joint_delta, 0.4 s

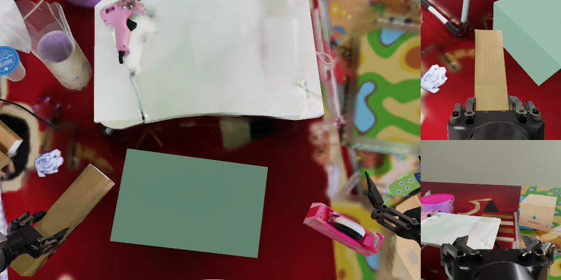R joints -91 79 63 119 14 -17 -40, 419 -339 395, 93 26 -27, 27 -96 0, 97. L joints 23 -20 68 -89 -59 4 2, 350 313 90, 39 -33 -86, -65 -76 1, 55. Camera 298 -9 1055, 25 -3 -97, -1 -100 3

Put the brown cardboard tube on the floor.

L562441460590518474512463
